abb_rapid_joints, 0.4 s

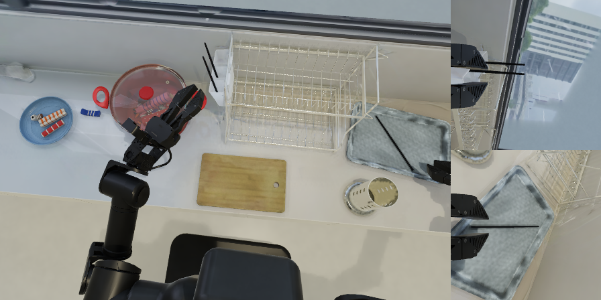R joints 36 -80 -27 -72 -50 14 55, 455 -604 108, 56 37 -74, 54 -84 -1, 24. L joints 5 20 7 -125 38 19 -21, 523 166 293, 83 -52 17, -55 -81 19, 22. Camera 147 35 1019, 29 4 -96, 13 -99 0
T_ROB_R: MoveAbsJ [35.7,-79.6,-26.8,-72.5,-50.4,13.8,55.3], vmax, fine, tool0;
T_ROB_R: g_MoveTo 23.8;
T_ROB_L: MoveAbsJ [4.9,20.1,7.0,-124.7,37.8,19.3,-21.1], vmax, fine, tool0;
T_ROB_L: g_MoveTo 21.8;

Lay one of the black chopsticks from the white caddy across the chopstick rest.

T_ROB_L: MoveAbsJ [4.0,21.4,5.6,-123.6,38.5,18.0,-20.9], vmax, fine, tool0;
